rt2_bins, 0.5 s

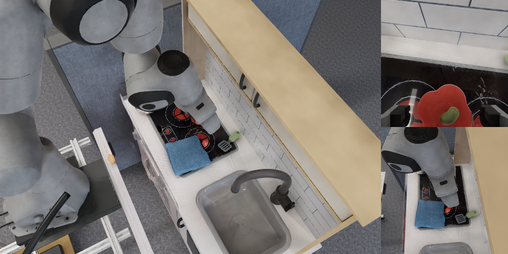R 433 36 49, 25 4 -97, 14 -99 0, 69. Camera 163 -432 893, 24 44 -86, 88 -47 0

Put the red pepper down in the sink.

0 128 128 128 128 129 128 79
